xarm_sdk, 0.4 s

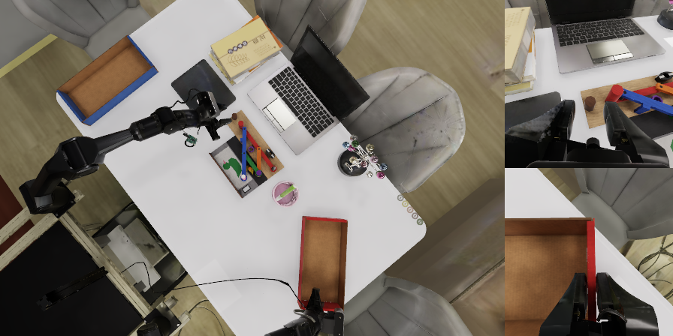R 462 -573 57, 32 -31 -89, -70 -72 0, 9. L 633 123 76, 73 -27 -63, -35 -94 0, 32. Camera 533 -142 1063, 6 7 -100, 77 -64 0
right.set_servo_cartesian([462.5, -573.0, 56.9, -179.9, -26.5, -44.1])
right.set_gripper_position(83)
left.set_servo_cartesian([633.3, 122.8, 75.5, 179.7, -51.1, -20.0])
left.set_gripper_position(304)

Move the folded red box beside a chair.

right.set_servo_cartesian([473.2, -566.4, 72.9, -178.7, -28.2, -44.6])
right.set_gripper_position(336)
left.set_gripper_position(292)
